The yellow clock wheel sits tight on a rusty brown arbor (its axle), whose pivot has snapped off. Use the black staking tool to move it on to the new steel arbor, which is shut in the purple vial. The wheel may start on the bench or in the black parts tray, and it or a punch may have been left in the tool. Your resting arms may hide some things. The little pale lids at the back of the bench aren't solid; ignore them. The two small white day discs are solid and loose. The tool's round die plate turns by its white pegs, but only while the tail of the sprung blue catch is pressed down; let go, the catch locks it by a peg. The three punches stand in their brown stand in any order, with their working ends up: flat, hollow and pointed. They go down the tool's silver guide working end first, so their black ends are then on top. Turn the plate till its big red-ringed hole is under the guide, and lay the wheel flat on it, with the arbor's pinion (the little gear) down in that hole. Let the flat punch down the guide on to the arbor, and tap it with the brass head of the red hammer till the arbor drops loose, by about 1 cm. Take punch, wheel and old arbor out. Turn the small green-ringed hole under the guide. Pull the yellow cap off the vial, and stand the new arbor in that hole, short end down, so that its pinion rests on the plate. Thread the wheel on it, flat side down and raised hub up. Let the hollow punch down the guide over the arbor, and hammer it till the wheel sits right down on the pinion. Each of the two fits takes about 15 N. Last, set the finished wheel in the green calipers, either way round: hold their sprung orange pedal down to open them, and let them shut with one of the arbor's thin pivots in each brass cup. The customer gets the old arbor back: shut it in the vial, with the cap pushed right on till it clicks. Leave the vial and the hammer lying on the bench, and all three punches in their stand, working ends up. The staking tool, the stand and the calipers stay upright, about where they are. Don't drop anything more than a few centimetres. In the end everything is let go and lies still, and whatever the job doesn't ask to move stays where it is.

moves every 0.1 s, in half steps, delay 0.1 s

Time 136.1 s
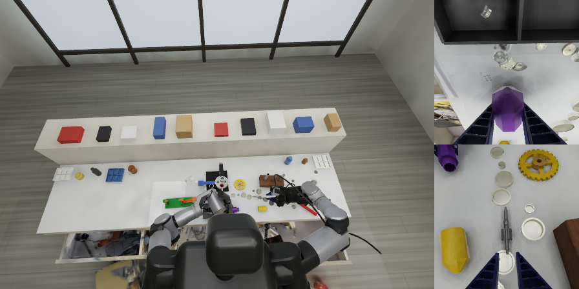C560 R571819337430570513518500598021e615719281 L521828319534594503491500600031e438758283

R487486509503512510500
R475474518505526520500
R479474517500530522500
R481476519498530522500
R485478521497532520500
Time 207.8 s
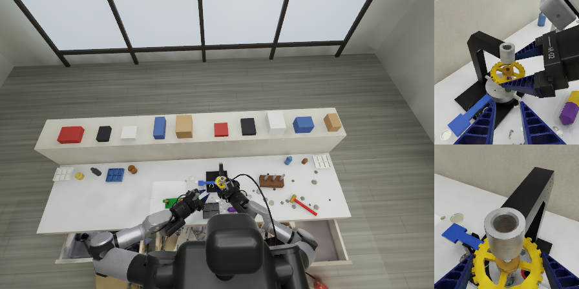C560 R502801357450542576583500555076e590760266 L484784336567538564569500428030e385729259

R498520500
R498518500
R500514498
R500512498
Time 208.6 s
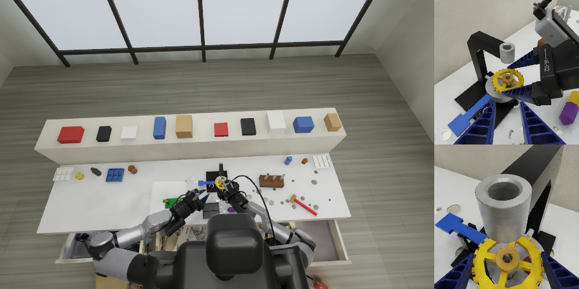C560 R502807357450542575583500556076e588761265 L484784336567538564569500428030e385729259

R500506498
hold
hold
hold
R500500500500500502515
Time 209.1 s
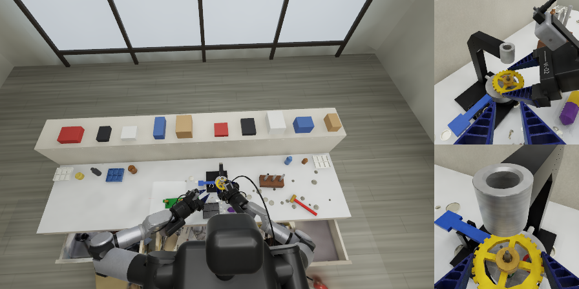C560 R502808357450543575583500556076e588762265 L484784336567538564569500428030e385729259

R500500500500500500515
R500500500500502500512
R500500500
hold
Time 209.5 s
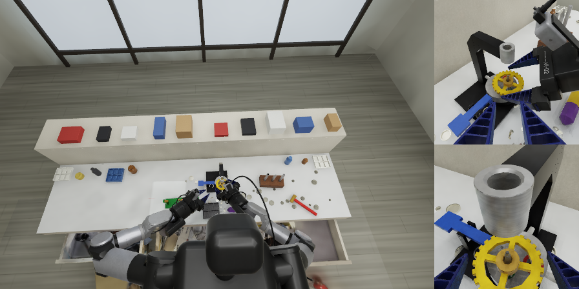C560 R502808357450542575583500555089e588762264 L484784336567538564569500428030e385729259

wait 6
R516488477
R531476454
R536472446
R546486469506498498488
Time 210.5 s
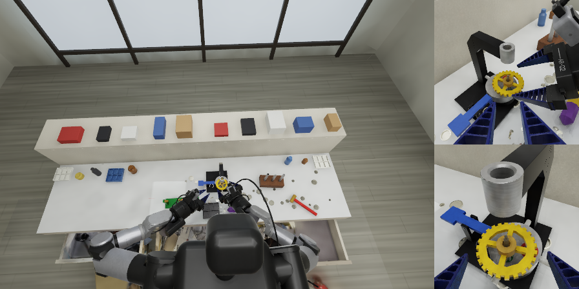C560 R506805351450542576583500555089e593760259 L484784336567538564569500428030e385729259

R563504490510498499488
R566514497508498499493
R566516503508500499485
R570514509510502499485
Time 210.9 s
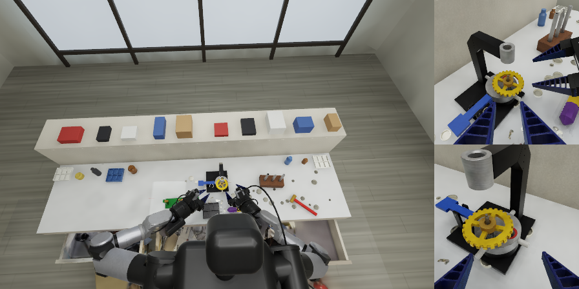C560 R518805348449538577582497556074e600756251 L484784336567538564569500428030e385729259

R573518511508502499492
R550514507
R550510507506504500486e496502472
R560508508508504505486e491506461
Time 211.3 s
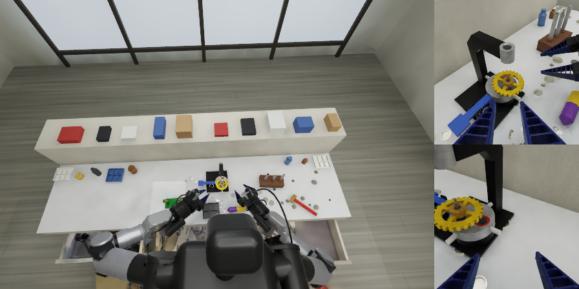C560 R530808350449533580583494555060e602755245 L484784336567538564569500428030e385729259

R576514509508508503493
R550508507506506500500
R548510505504506502487
R560506508506508504487
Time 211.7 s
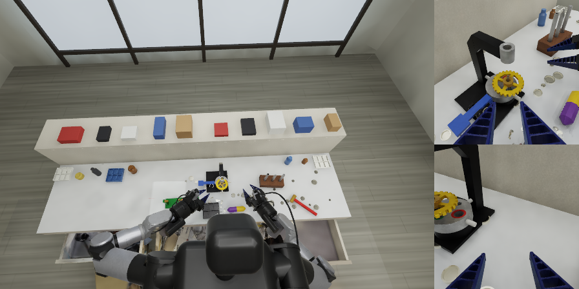C560 R541809351452528583585493552048e600756239 L484784336567538564569500428030e385729259

R574512509506510504493
R546508505504506502500
R548508505504508504491
R560506508507512509491
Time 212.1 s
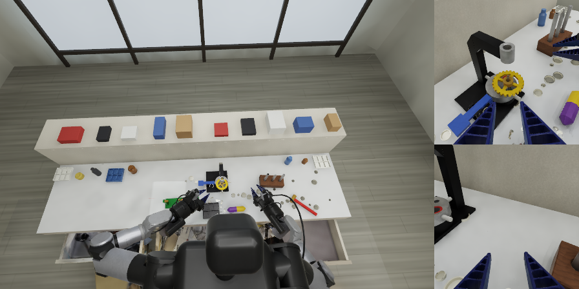C560 R553811353455523586588494547036e598756236 L484784336567538564569500428030e385729259

R572512507508514507495
R548510503504510504500
R540510503502508504500
R536506504504508504500
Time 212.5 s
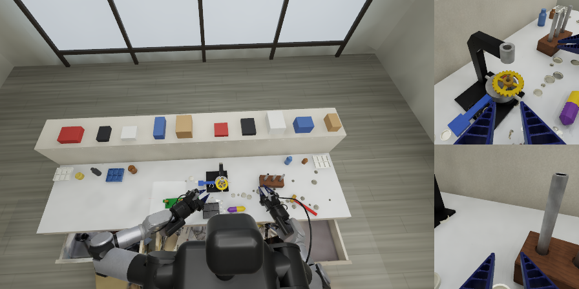C560 R564812354461518590592497540030e595759234 L484784336567538564569500428030e385729259

R534506504504510504500e476514498
R524502506504508504500e478514498
R522504504504506502500
R518504503502504502500
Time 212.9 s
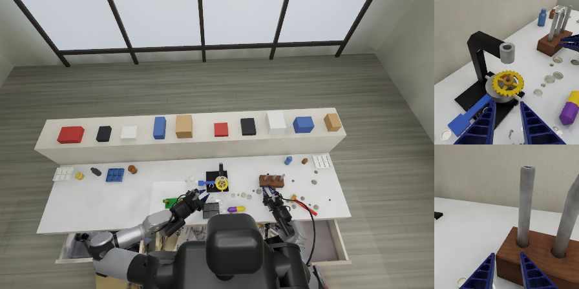C560 R571813354466514593594498534030e592761234 L484784336567538564569500428030e385729259

R512502503502504502500
R510500503
R510500503502504502500
R512498505
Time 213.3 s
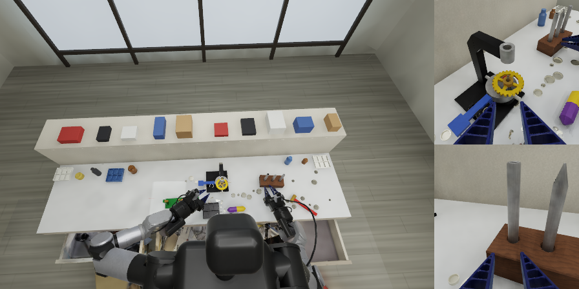C560 R574814354468513594595499532030e590761234 L484784336567538564569500428030e385729259

R508500505502502502500
R506500504
hold
R498498502
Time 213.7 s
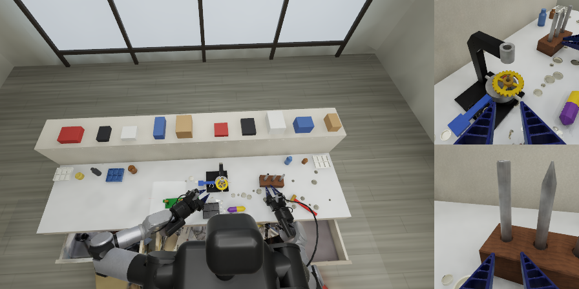C560 R576815355470512594595500531030e590762235 L484784336567538564569500428030e385729259

R498496502
R498496504
hold
hold
hold
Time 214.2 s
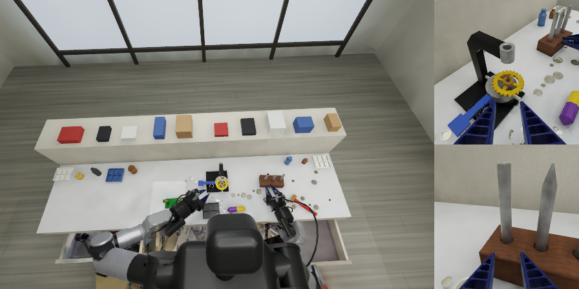C560 R576814355470512595595500531030e590762235 L484784336567538564569500428030e385729259

hold
R493504520
R488506533
R486506533
R490508527
R493506516
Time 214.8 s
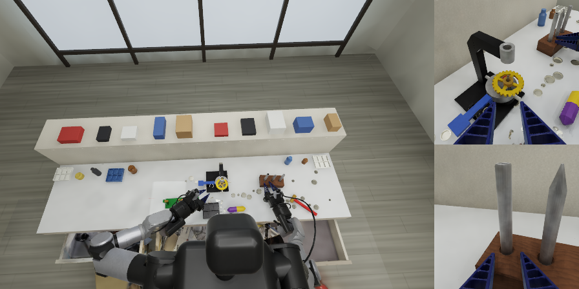C560 R574815361470512595595500530030e589763240 L484784336567538564569500428030e385729259

R495504512
R495506512
R493504514
R495506512
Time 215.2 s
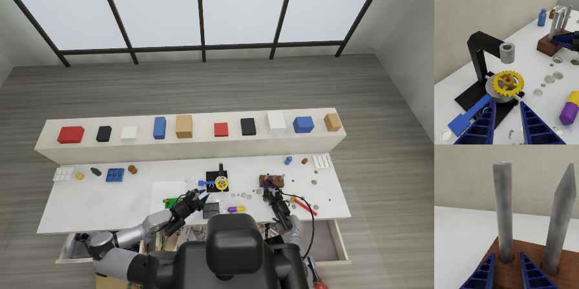C560 R573815364470512595595500530030e588764243 L484784336567538564569500428030e385729259

R495504510
R495504510
R495504510
R496504506
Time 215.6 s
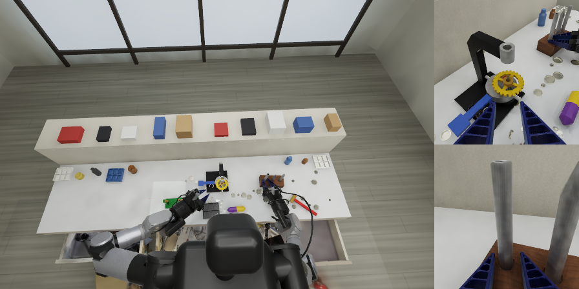C560 R572816366470512595595500530030e587764245 L484784336567538564569500428030e385729259

R496504502
hold
hold
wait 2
R500500500500500500470
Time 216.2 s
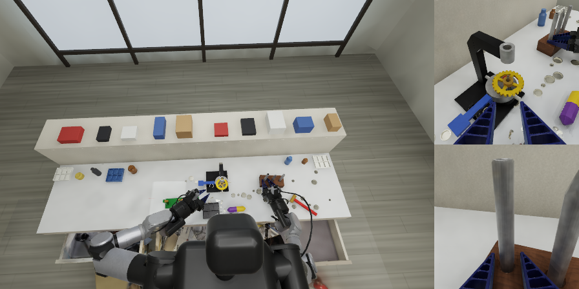C560 R572816367470512595595500531030e587764246 L484784336567538564569500428030e385729259

R500500500500500500470
R500500500500500500484
R500500500500500500486
R500500500500500500486
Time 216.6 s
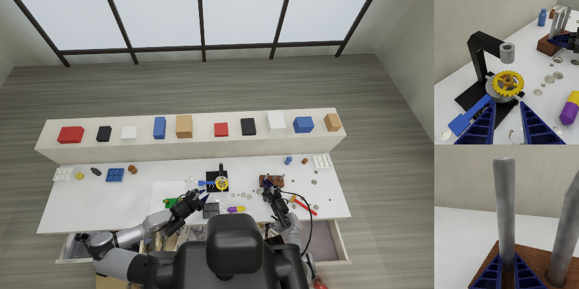C560 R572816367470512595595500531015e588764245 L484784336567538564569500428030e385729259

R500500500500500500486
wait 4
R500462500
R500424500
R496424498499496508490
R492444497497494518490
R496474496497496512490
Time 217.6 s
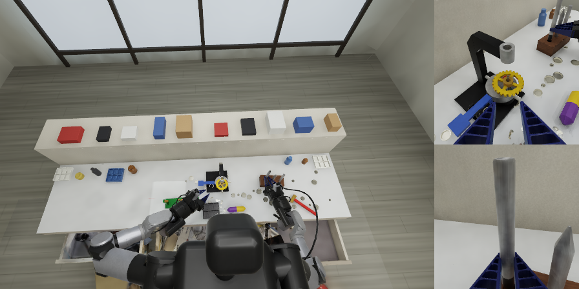C560 R571804367468512594595505531015e594760242 L484784336567538564569500428030e385729259

R498494496
R500502496
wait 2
R496498498495494516490
R492494497488490529490
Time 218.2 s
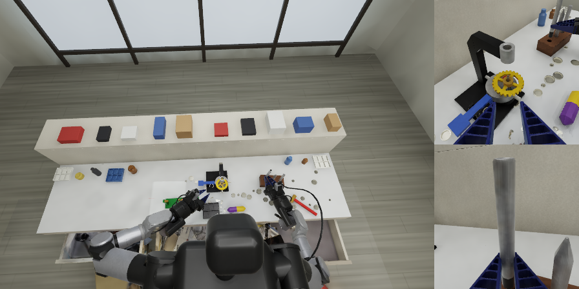C560 R571802367466511593594511533015e597758242 L484784336567538564569500428030e385729259

R490490499488488529490
R484490499488488531490
R484492499484488531490
R482488501484488529490
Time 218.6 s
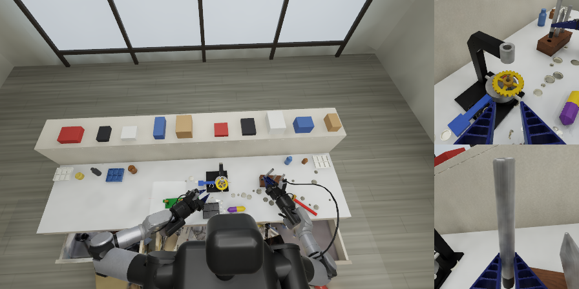C560 R568800366456511589585536538015e603753247 L484784336567538564569500428030e385729259

R480486501484488529490
R478486498484488529490
R478486498482490529490
R478484500480490529490
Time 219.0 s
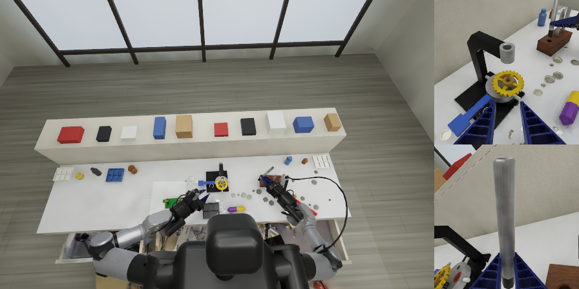C560 R564798365446511583571560538015e608748253 L484784336567538564569500428030e385729259

R476482500480488529490
R474482500480490527490
R472482500480490527490
R468478498480490529490
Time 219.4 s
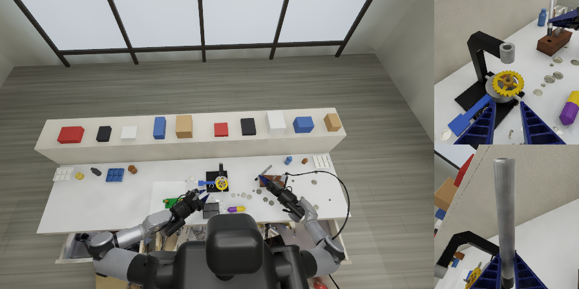C560 R559795365438511577553579531015e611744259 L484784336567538564569500428030e385729259

R470478500478490527490
R468478500476490524490
R468474502476492524490
R464474498476492526490
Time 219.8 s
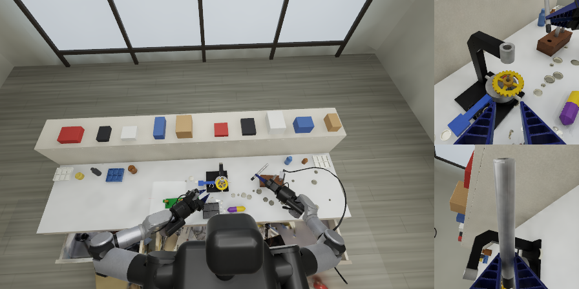C560 R552790365431511571533593518015e612741264 L484784336567538564569500428030e385729259

R462474497476490526490
R462474499476490524490
R464472501476492522490
R462470497474494524490
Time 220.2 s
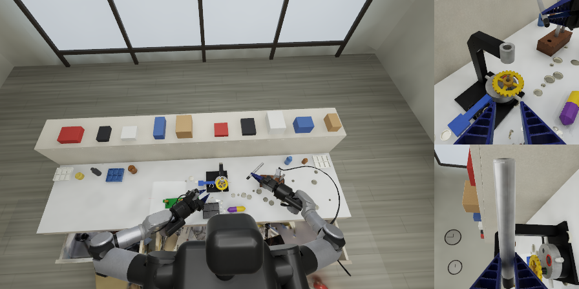C560 R545785364424510565514599501015e612738269 L484784336567538564569500428030e385729259

R460470497474492524490
R460472497474492524490
R460470499474494524490
R456470495472494522490
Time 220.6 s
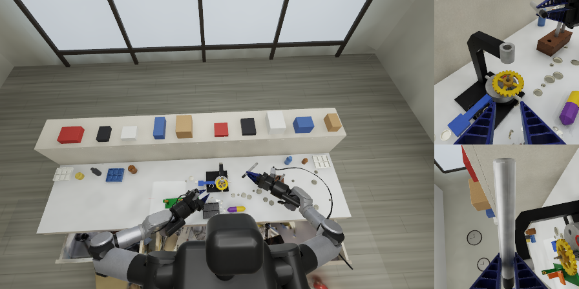C560 R536780363420508559495598481015e611736273 L484784336567538564569500428030e385729259

R458468497472494522490
R458468497474494522490
R460472495474494522490
R460472495472494522490
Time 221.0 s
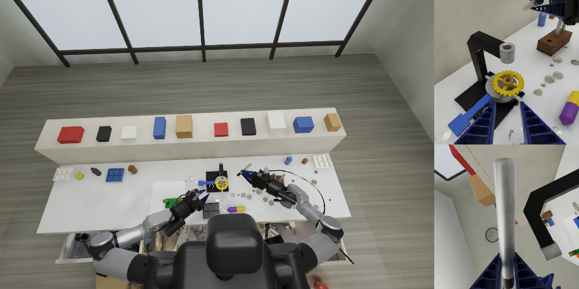C560 R528774363416506555480589460015e611735276 L484784336567538564569500428030e385729259

R458470495470494522490
R456470495472494524490
R460472493472496522490
R461472491472496522490
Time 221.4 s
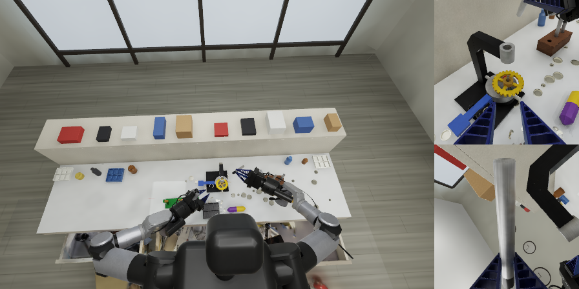C560 R520768361414503551467574441015e609734279 L484784336567538564569500428030e385729259

R463472491472494522490
R462474493470494524490
R465474492472496522490
R467476490472496522490
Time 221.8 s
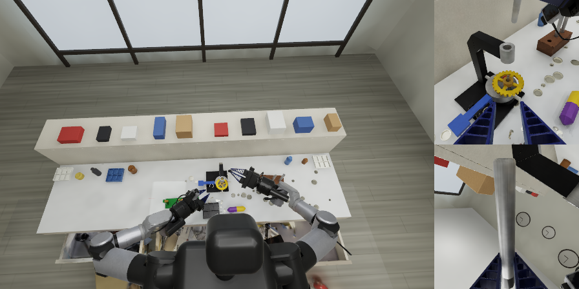C560 R513763360412499548459552426015e608734281 L484784336567538564569500428030e385729259

R467476490470494524490
R469478490472494522490
R471478490472496522490
R473480490470496524490
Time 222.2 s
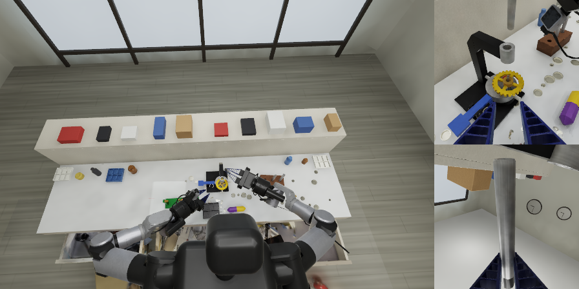C560 R506758358411494546454527415015e607735282 L484784336567538564569500428030e385729259

R475484488472494522490
R481490489477494518490
R487488491485496515490
R492498495493498508490
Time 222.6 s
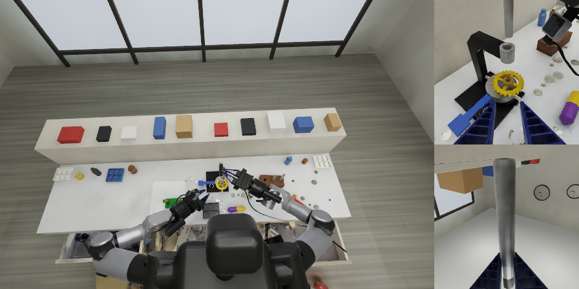C560 R502756356411489544455504411015e605737283 L484784336567538564569500428030e385729259

R496506498
R498512500
R498512498498500502490
R498512498
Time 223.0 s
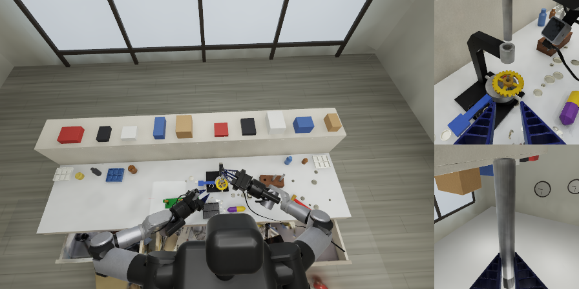C560 R501757356411488544455501410015e604738283 L484784336567538564569500428030e385729259

R498508498
hold
hold
hold
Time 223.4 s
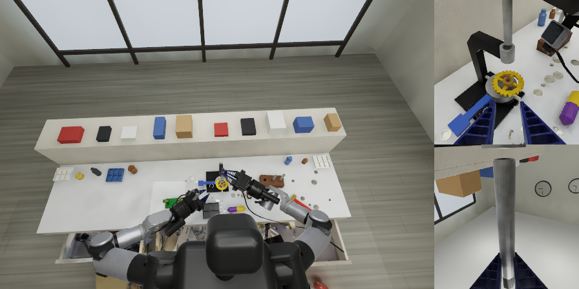C560 R501758356411488544455500411015e603739283 L484784336567538564569500428030e385729259

hold
R500502500
R498506502
R498512502
R498516502
R500526502
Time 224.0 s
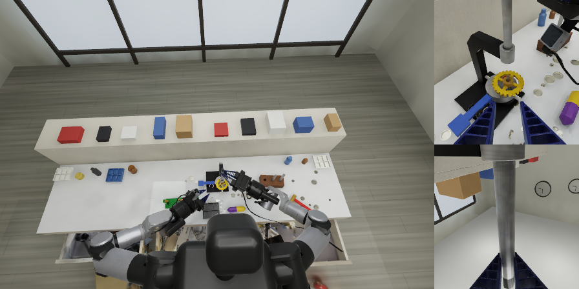C560 R501760356411488544455500411015e602740283 L484784336567538564569500428030e385729259

R500534500
R500548502
R500554502
R502550502
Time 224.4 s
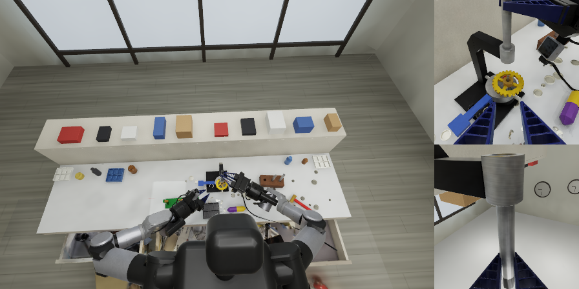C560 R501768356411487544456500410015e598744284 L484784336567538564569500428030e385729259

R502538502
R500532502
R500526502
R500520502
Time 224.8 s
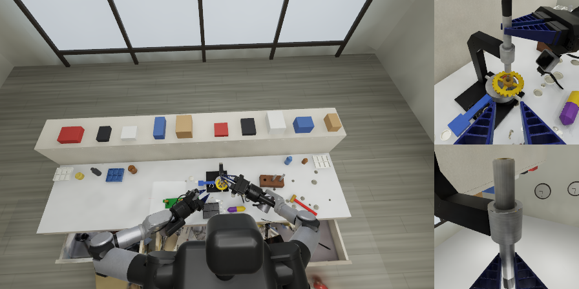C560 R501776356411487544455500411015e594748284 L484784336567538564569500428030e385729259

R500510502
R500508502
R500510502
R500512500
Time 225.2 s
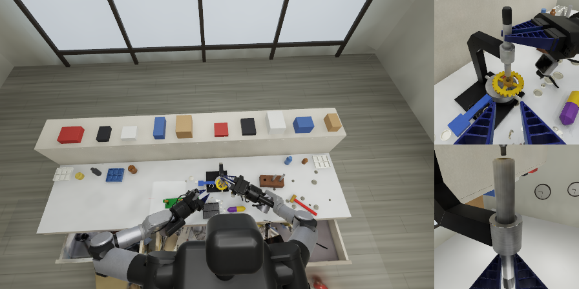C560 R501779356411487544455500411015e592749284 L484784336567538564569500428030e385729259

R500510502
R500510502
R500508502
hold
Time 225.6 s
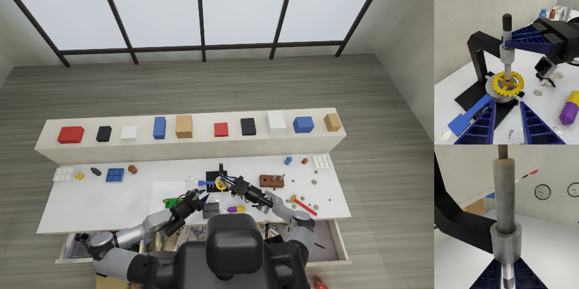C560 R501781356411488544455500411015e590750284 L484784336567538564569500428030e385729259

hold
hold
hold
R500498500500500500516
R500498500500500500515
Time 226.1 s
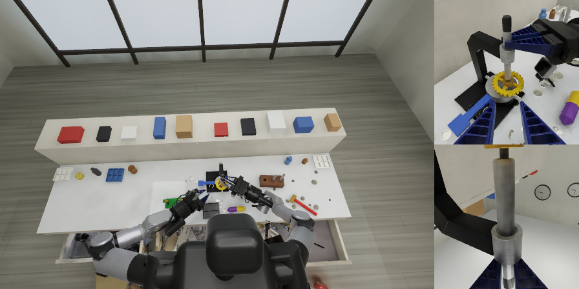C560 R501781356411488544455500410016e589750284 L484784336567538564569500428030e385729259

R500500500500500500512
hold
hold
hold
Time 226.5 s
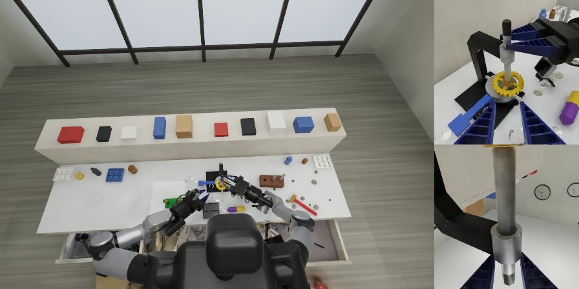C560 R501781356411488544455500410029e590750284 L484784336567538564569500428030e385729259

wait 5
R527504488
R554508476
R562514474500502498500
R539518491501516490500
R524522506501530484500
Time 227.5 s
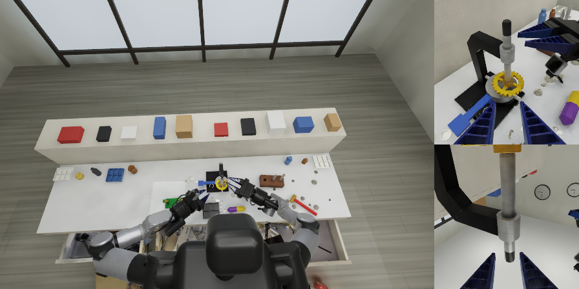C560 R510783353412489547453502412029e595749280 L484784336567538564569500428030e385729259

R521518510499532484500
R523520514497532482500
R531520516495534482500
R535520512495532482500
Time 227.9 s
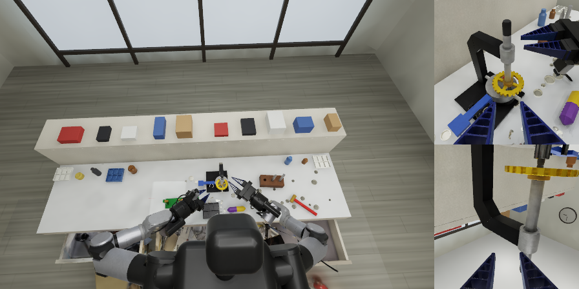C560 R515788356425501566434510425029e601751269 L484784336567538564569500428030e385729259

R543520511491530481500
R549522511489530479500
R560522508487530479500
R568522507483528479500
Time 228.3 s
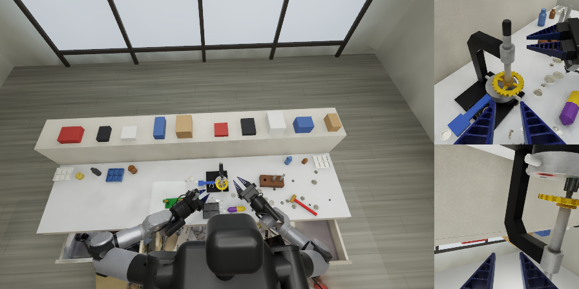C560 R524794358443517580422519441029e600756253 L484784336567538564569500428030e385729259

R574520505483524481500
R576518503483522481500
R554514502487516485500
R554510498487514489505
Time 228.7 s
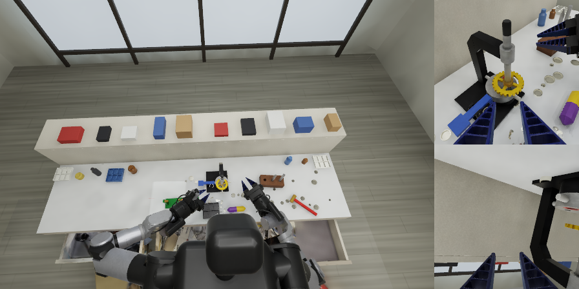C560 R537799359460535585416524451029e591762238 L484784336567538564569500428030e385729259

R565518494483514485505
R562516496485512485500
R561514494485510487500
R567516491481508487500
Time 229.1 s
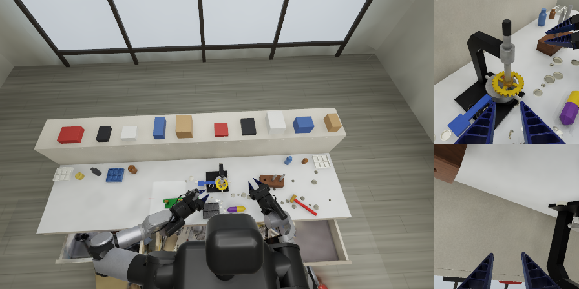C560 R549802358472548583415528455033e586763233 L484784336567538564569500428030e385729259

R571516489481508485500
R573516489481506485500e508496505
R569514487481504487500e515494509
R569512489481506487500
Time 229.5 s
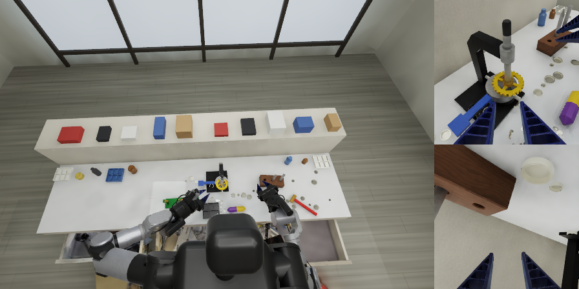C560 R564806355482563576416530455033e588763234 L484784336567538564569500428030e385729259

R543506493489504491500
R543506491488500493500
R559514484481500491500
R575514483479500488500
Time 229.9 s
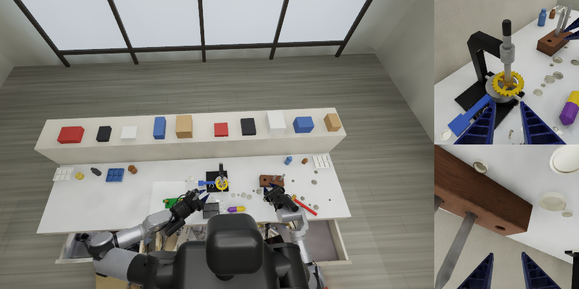C560 R575809353487572568417530453033e593760236 L484784336567538564569500428030e385729259

R543508489486500493500
R547508487485500491500e521488517
R558512480479496490500
R571510481477496490500
